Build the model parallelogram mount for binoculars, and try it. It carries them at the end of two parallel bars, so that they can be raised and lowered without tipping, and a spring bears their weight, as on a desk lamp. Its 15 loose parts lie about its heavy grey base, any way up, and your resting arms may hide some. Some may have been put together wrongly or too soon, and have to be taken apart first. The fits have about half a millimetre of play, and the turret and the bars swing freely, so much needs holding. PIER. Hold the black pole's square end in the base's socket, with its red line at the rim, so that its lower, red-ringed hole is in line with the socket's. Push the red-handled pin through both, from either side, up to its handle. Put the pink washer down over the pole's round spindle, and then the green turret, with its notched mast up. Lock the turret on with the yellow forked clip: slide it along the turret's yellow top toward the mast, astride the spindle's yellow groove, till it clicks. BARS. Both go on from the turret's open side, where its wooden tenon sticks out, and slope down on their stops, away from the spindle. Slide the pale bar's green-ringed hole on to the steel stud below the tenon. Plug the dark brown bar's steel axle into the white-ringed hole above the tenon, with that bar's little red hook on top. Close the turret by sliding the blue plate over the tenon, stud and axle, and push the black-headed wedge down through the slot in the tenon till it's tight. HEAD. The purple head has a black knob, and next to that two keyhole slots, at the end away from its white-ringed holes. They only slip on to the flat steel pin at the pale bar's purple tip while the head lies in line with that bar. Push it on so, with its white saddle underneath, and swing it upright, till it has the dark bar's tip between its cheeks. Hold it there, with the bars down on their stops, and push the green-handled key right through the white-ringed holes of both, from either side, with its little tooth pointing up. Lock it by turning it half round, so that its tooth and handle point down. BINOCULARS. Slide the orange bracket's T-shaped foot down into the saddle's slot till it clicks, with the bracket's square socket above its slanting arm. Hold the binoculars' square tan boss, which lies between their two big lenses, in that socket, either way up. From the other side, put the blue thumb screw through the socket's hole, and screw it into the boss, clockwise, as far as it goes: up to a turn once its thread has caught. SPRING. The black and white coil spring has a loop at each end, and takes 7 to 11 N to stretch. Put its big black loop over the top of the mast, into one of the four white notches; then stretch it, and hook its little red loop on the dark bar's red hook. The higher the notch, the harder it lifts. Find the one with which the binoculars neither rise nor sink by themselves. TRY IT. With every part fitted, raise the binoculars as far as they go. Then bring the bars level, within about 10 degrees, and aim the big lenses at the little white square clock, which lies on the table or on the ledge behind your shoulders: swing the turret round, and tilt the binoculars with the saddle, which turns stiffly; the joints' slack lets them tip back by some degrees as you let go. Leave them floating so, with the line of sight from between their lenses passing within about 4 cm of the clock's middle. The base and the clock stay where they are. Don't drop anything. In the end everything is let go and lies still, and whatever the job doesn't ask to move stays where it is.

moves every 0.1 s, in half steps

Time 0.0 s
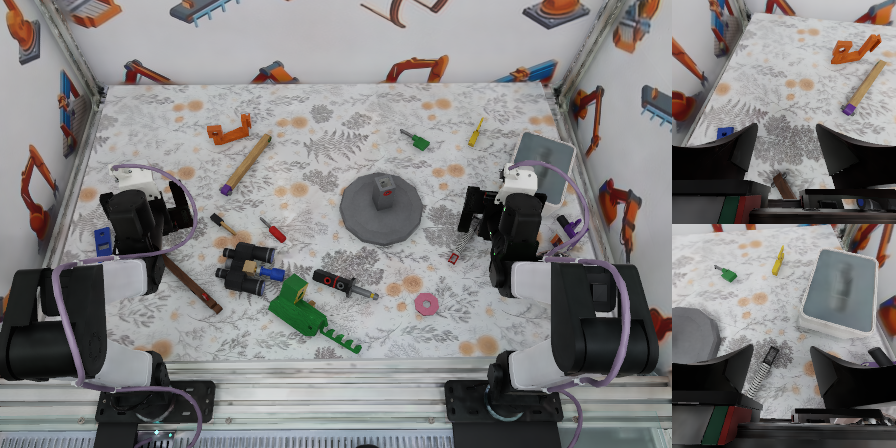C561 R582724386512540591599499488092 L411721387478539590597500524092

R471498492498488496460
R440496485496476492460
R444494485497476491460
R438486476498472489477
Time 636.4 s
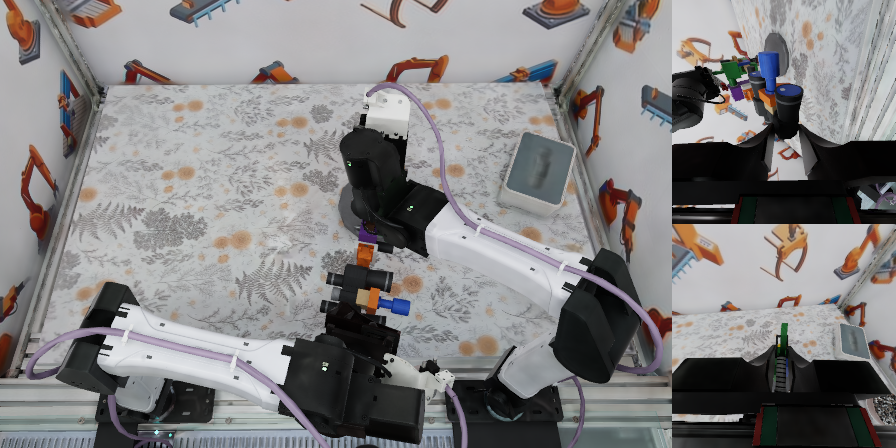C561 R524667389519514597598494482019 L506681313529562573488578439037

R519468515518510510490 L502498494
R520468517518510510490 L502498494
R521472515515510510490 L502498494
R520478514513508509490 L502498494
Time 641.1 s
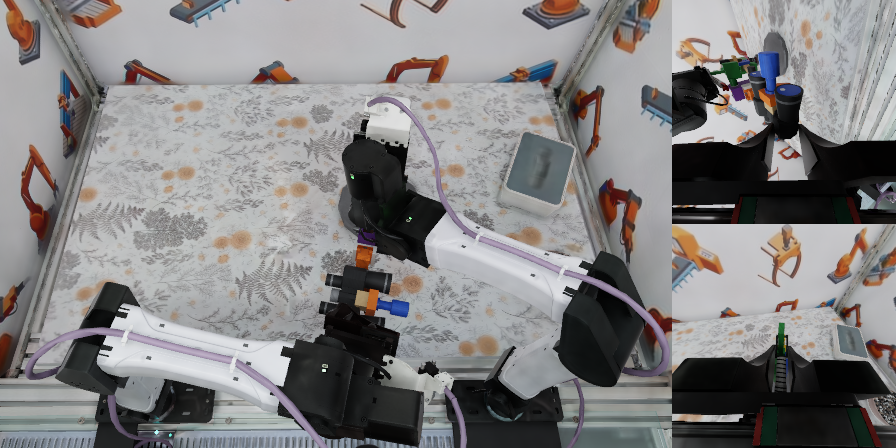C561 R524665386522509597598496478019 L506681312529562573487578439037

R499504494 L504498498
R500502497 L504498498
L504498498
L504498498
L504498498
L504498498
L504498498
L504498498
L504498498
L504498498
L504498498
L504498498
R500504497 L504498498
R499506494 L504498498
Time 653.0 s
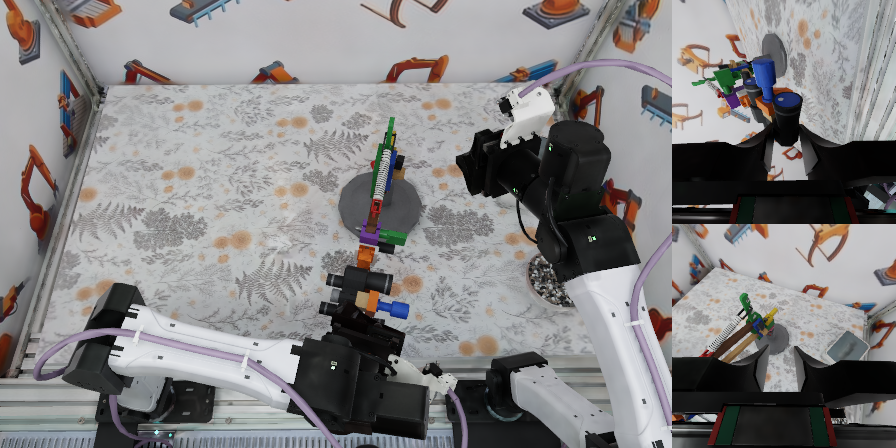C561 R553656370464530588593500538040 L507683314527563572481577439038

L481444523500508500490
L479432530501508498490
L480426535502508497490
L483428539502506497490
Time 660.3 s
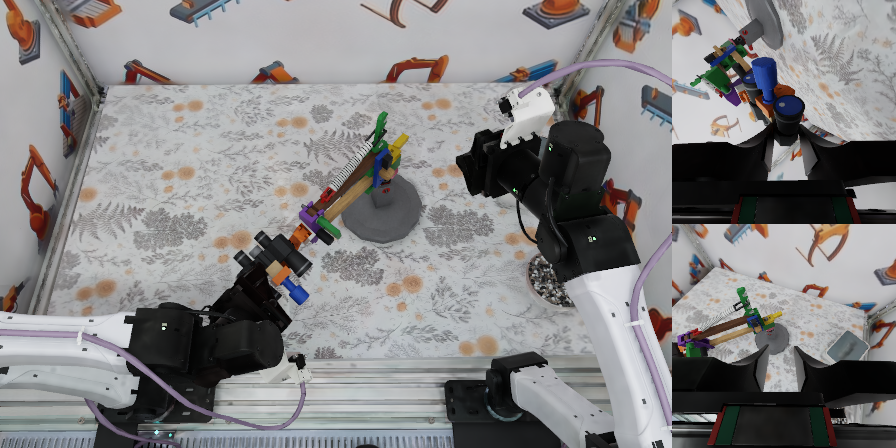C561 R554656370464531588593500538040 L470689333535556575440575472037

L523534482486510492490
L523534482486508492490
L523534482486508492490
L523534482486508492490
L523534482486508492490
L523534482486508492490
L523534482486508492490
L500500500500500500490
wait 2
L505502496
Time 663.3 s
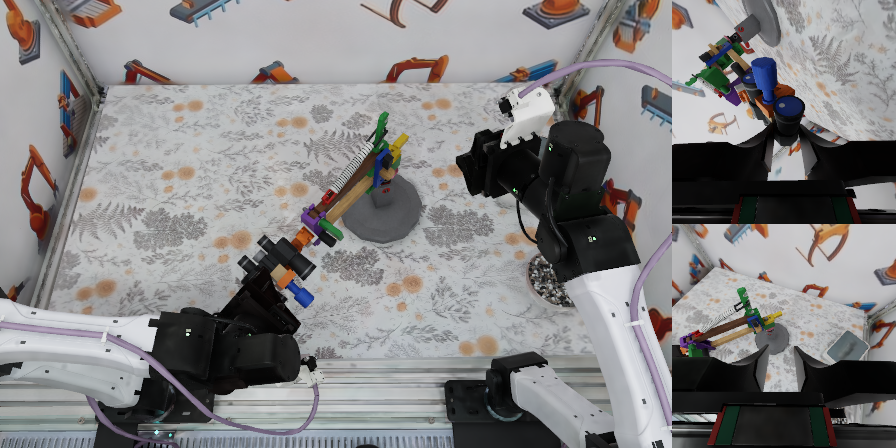C561 R554656370464531588593500538040 L472690332529556577441574469037

L516510484492500487490
L516510484492502487490
L516510484492502487490
L516510484491502489490
L516510484491502489490
L516510484492502487490
L516510484491502489523
L516510484491502489523
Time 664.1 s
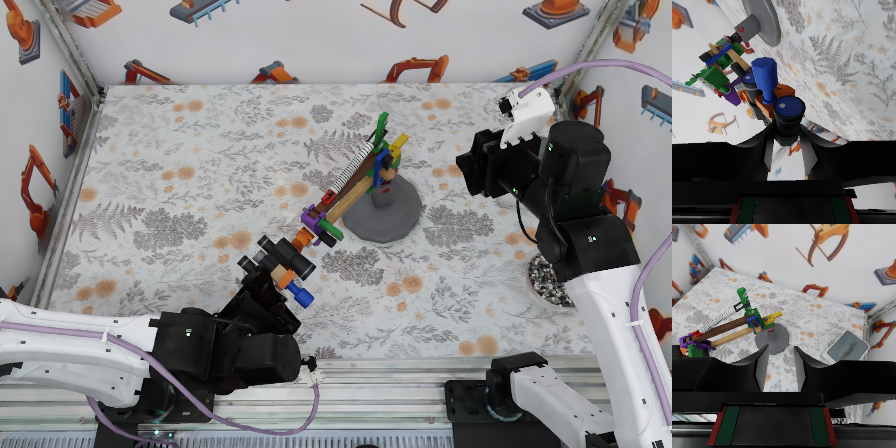C561 R554656370464531588593500538040 L472690332530555578442575469048

L516510484491502489522
L511518484490502493500
L504522483490502498500
L503522485490502500500
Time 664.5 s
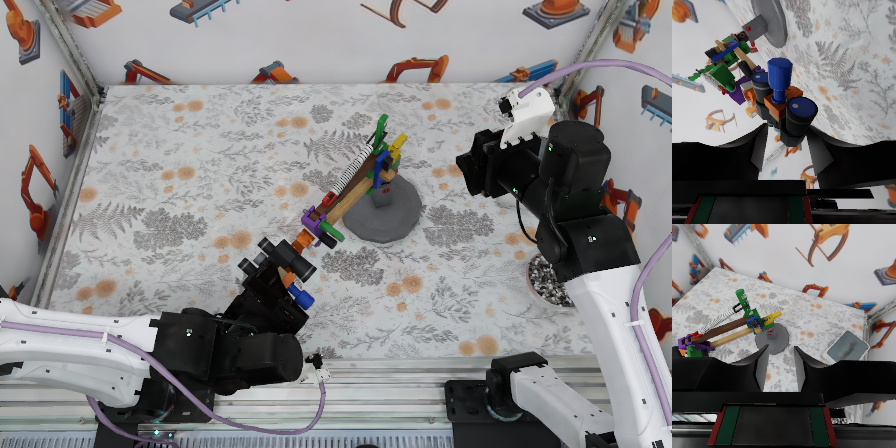C561 R554656370464531588593500538040 L474689331532554578446578468059

L501520488491504503500
L499518492492504504500
L497514493494504505500
L495510497497502505500
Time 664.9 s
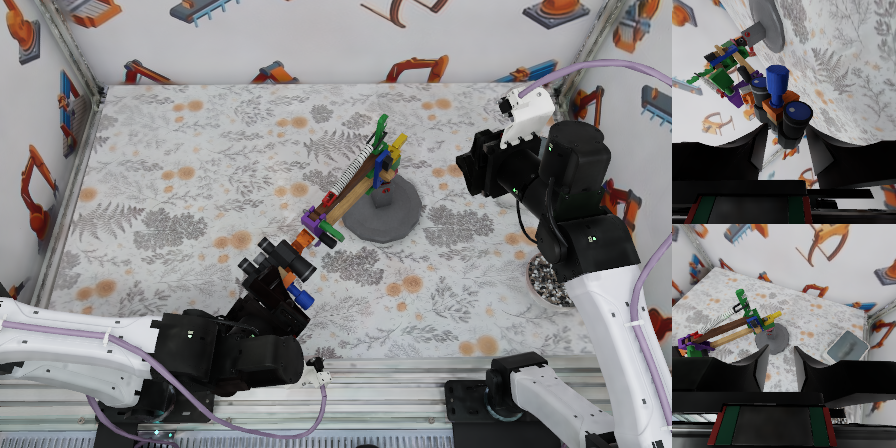C561 R554656370464531588593500538040 L475690330533556576447577466059

L494508498
L493506500
L494504501
L496504499
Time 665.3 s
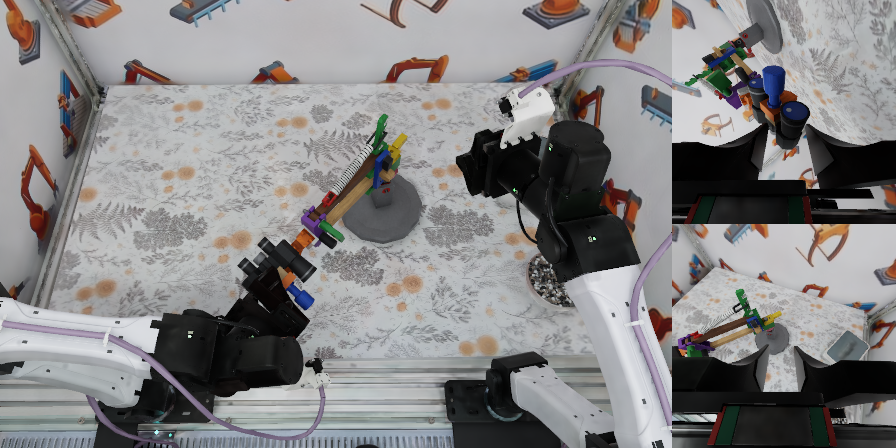C561 R554656370464531588593500538040 L474691330533557575446577465059

L497502500
hold
hold
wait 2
L495500504505504506500
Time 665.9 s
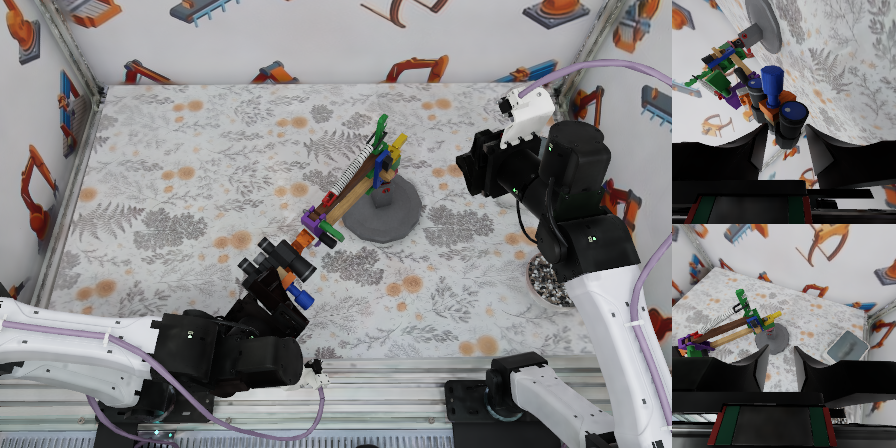C561 R554656370464531588593500538040 L474691330532558575445576465059

L493496507509510511500
L488494506508510510500
L487488508507508505500
L493486507506506499460
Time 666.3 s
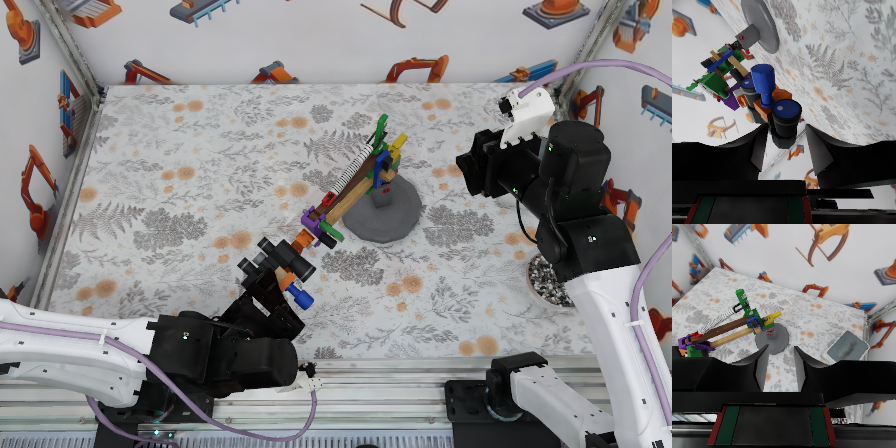C561 R554656370464531588593500538040 L472692330533557575441574469052

L497490505504504501460
L499492504504502501460
L499492504503502500464
L499492504503502500464
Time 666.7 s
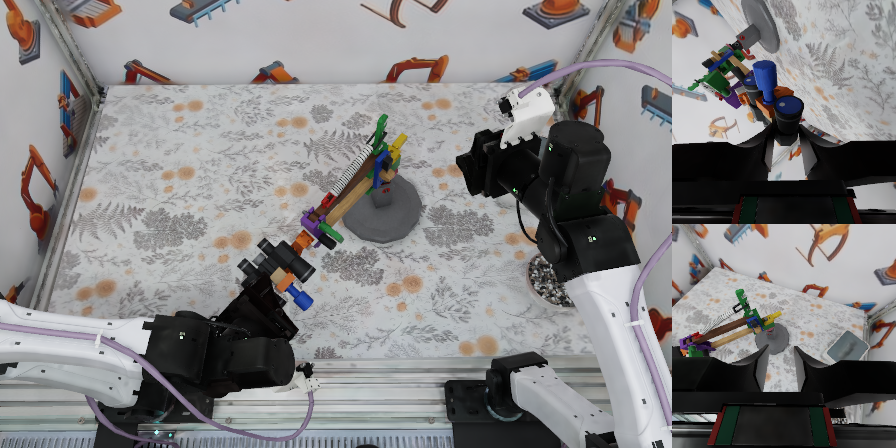C561 R554656370464531588593500538040 L472692330533557575440574470037

L499492504503502500464
L503494502499502494490
L507496500494502491490
L508498499492502487490
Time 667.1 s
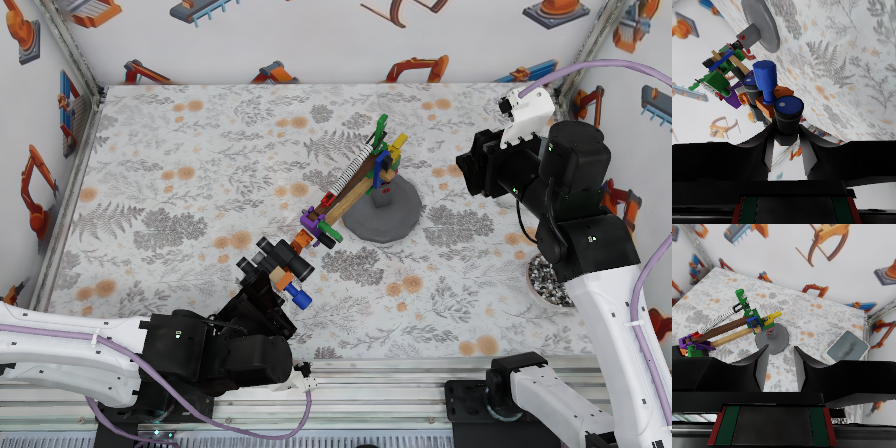C561 R554656370464531588593500538040 L472692331534557575440574470037

L509498497490504486490
L509500497490504486490
L509500497489504485490
L508498499490502486490
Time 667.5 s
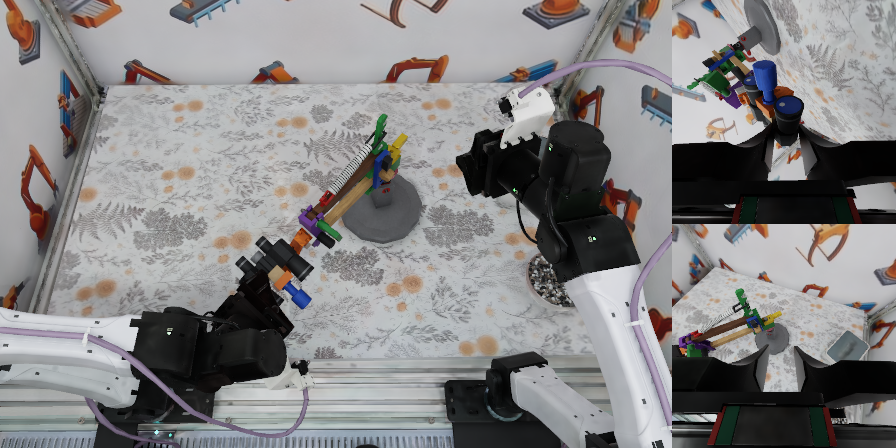C561 R554656370464531588593500538040 L471692331536558573442575469037

L507498497490500486490
L508498499492500487490
L509498497494500488490
L509498497495500489490
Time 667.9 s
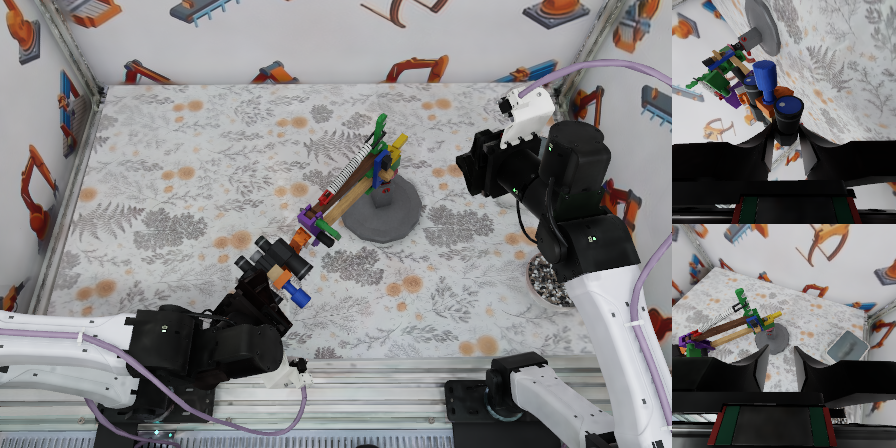C561 R554656370464531588593500538040 L471691331537559572443576468037

L509498497495500489490
L509498497495500489490
L509498497494500491490
L509498497496500492490
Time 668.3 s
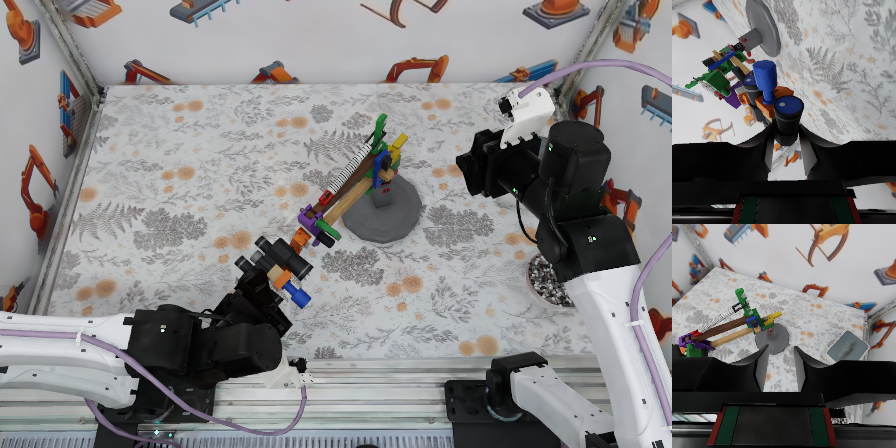C561 R554656370464531588593500538040 L471691331538559571444576467037

L509498497497500493490
L508498499497500493490
L508496499497500493490
L507496497
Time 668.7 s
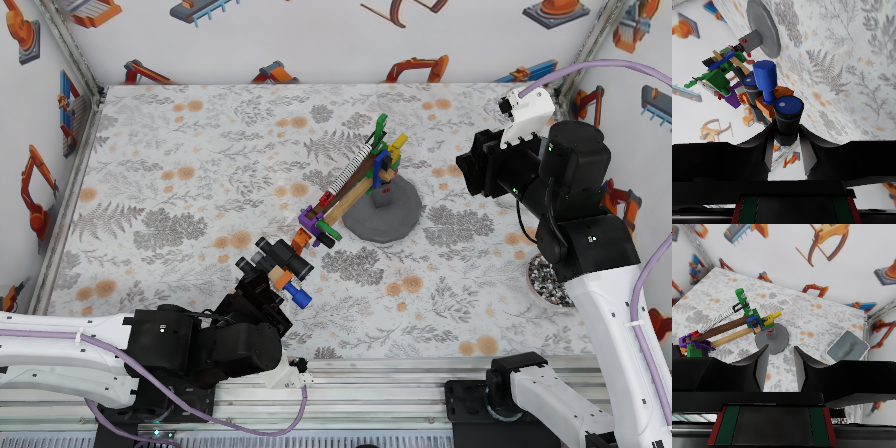C561 R554656370464531588593500538040 L472692331539559571445576466037

L506496499
L504496501
L504496501
L504496501
L504496501
L504496501
L504496501
L504496501
L504496501
L504496501
L503496500503496500490
L501498498506490499490
L505500496506492502490
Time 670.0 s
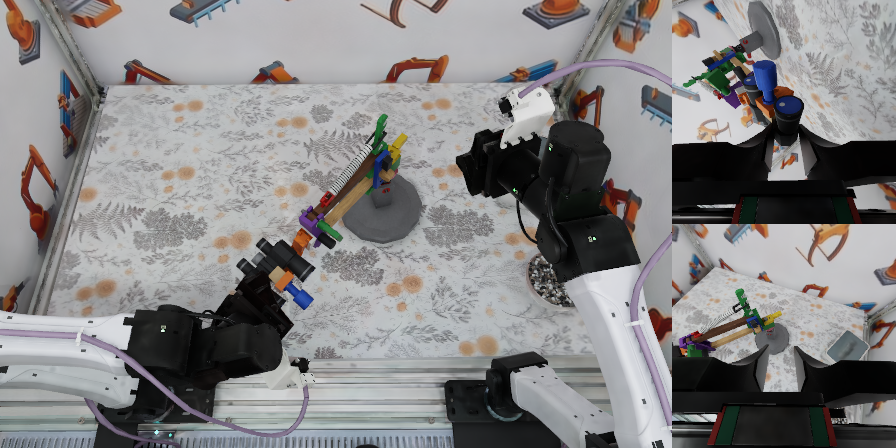C561 R554656370464531588593500538040 L472692330539559570447577465037

L508498496508494503490
L507494497507496505490
L504490501507496505490
L502488501508498503490
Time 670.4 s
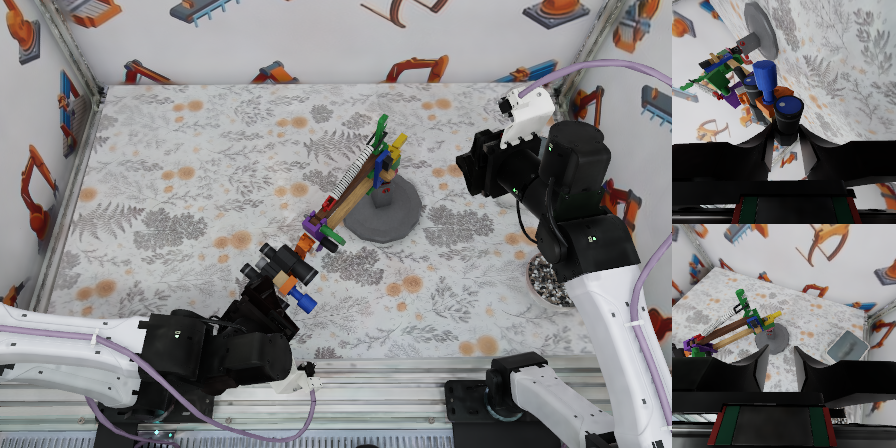C561 R554656370464531588593500538040 L473694329537560571446576464037

L500486503508498503526
L500484503508498503526
L499484504508498503524
L487492505506498512500
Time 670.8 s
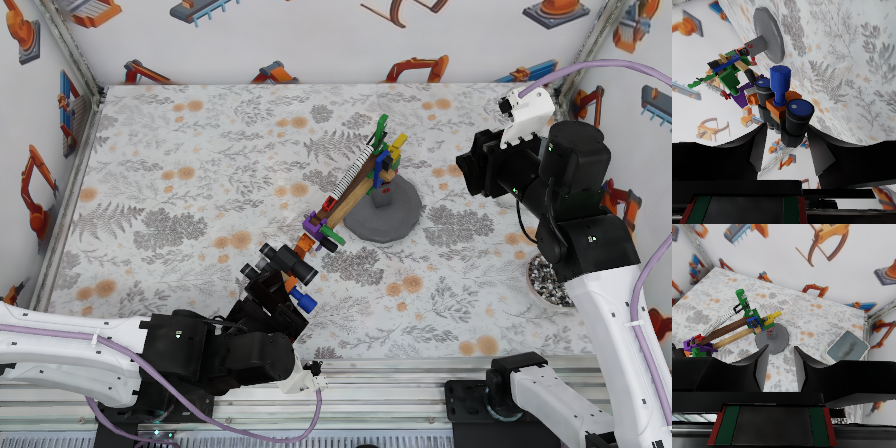C561 R554656370464531588593500538040 L476692329540557571451579464062

L479500505507498515500
L479502505506498516500
L481504503504498515500
L482504502502500514500
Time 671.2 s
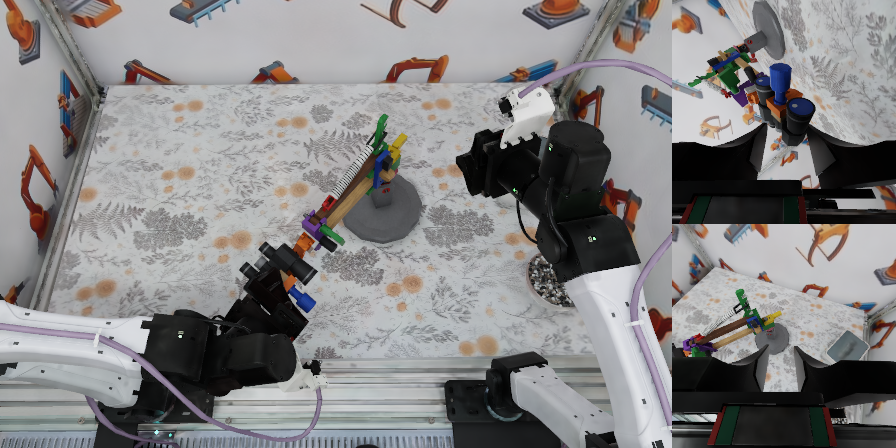C561 R554656370464531588593500538040 L475692329538557573448578466062

L486506500500500510500
L491504499
L496502499
hold
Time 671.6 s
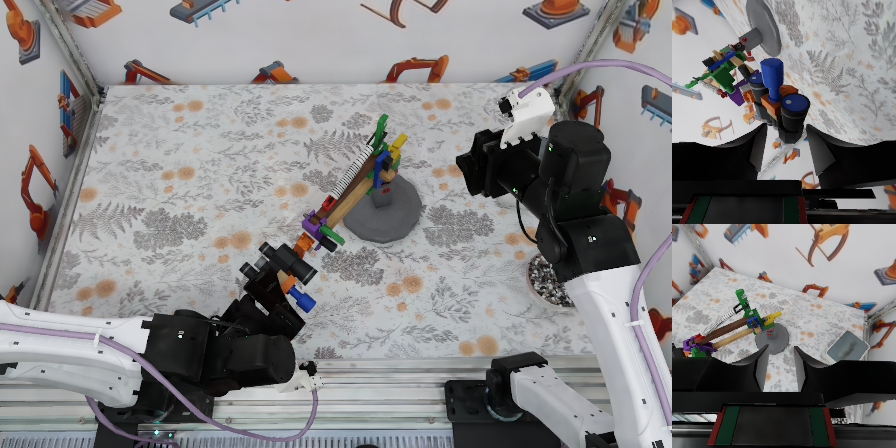C561 R554656370464531588593500538040 L474692330535558573445576466062

hold
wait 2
L495500497498498499500
L487498494500496500500
L485496490
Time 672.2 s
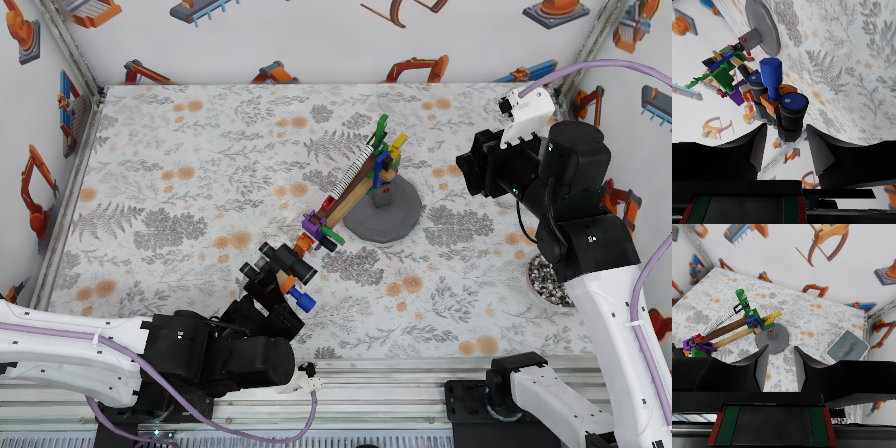C561 R554656370464531588593500538040 L473692329535558573444576466062

L485494487
L485492490
L485492490
L483492486501496498500
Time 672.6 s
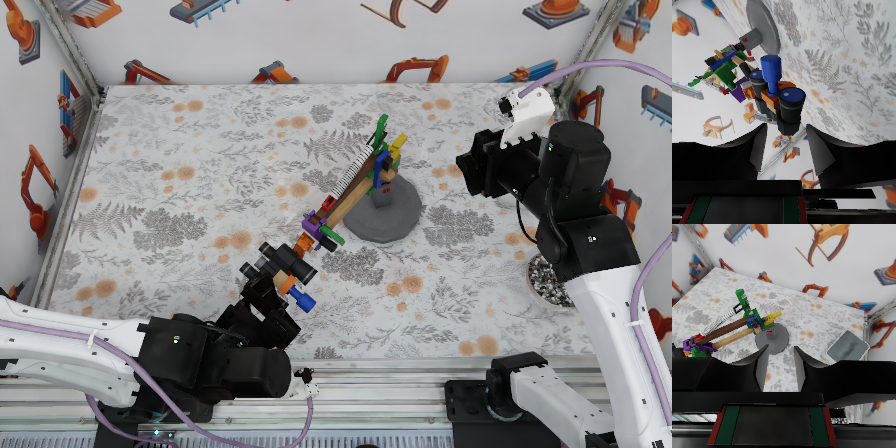C561 R554656370464531588593500538040 L472690326536558573445576466062

L482490480
L480490476500500500500
L477488477
L476488468502502501500
